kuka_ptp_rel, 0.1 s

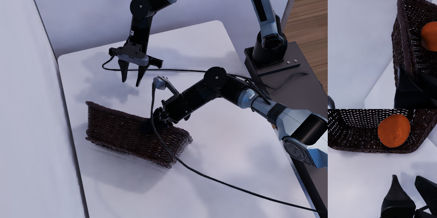R joints -16 115 -75 48 52 -104, 434 -295 93, 33 50 -80, 84 -54 1, 37. L joints -61 140 -118 71 65 -30, 440 -85 170, 89 15 -43, -33 -46 -83, 14. Camera 526 393 1112, -13 -48 -87, -96 27 0

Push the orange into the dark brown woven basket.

R: PTP_REL {A1 0.03, A2 -0.01, A3 -0.07, A4 -0.04, A5 0.05, A6 0.08}
R: GRIP(36.1)
L: GRIP(0.0)
